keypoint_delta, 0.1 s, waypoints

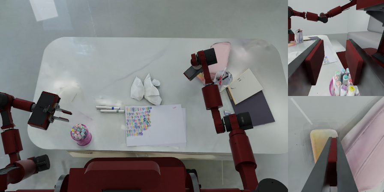R 318 1272 755, 30 89 34, 73 -44 52, 0. L -334 1104 419, 97 0 -26, -26 1 -97, 28. Camera 1319, 0 90 43, 100 0 0

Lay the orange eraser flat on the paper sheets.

R499502500499500502499500502 L500499500501502504498502496
